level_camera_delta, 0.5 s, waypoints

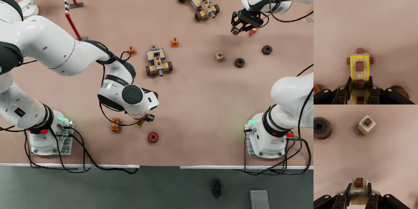R 425 1057 773, -28 95 -14, -89 -21 41, 32. L -78 1066 283, 2 100 1, 94 -2 -34, 31. Camera 1123, 0 95 31, 100 0 0

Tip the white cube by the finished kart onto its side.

R506493470434531533469 L498503499499500502469
